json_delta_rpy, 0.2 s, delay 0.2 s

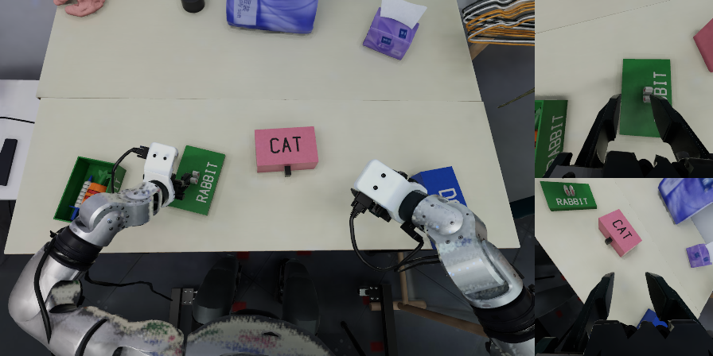R 315 -124 198, 47 42 -77, 86 -40 31, 43. L 292 242 70, 60 -3 -80, -3 -100 1, 40. Camera 146 34 691, 27 2 -96, 19 -98 3

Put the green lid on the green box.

{"left": {"position": {"x": -1.4, "y": -7.3, "z": -3.5}, "rotation": {"roll": -0.4, "pitch": -0.3, "yaw": -0.2}, "grip": 0.47}}
